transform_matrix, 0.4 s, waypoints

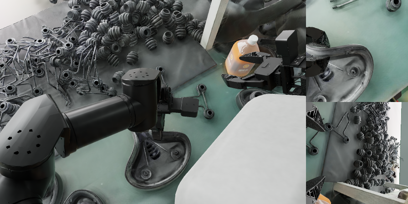R 374 -344 223, 78 20 -59, 23 -97 -3, 92. L 333 -59 75, -23 -3 -97, -74 66 15, 17. Camera 145 87 873, 35 -22 -91, -52 -85 0
right matrix: 0.583 0.230 0.779 0.374 0.115 -0.973 0.201 -0.344 0.805 -0.027 -0.593 0.223; gripper: 0.092
left matrix: -0.637 -0.737 -0.228 0.333 -0.752 0.659 -0.031 -0.059 0.173 0.152 -0.973 0.075; gripper: 0.017

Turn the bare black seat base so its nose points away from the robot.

right matrix: 0.579 0.337 0.742 0.395 0.268 -0.939 0.217 -0.318 0.770 0.073 -0.634 0.210; gripper: 0.066
left matrix: -0.636 -0.736 -0.234 0.333 -0.752 0.659 -0.029 -0.059 0.175 0.157 -0.972 0.081; gripper: 0.050
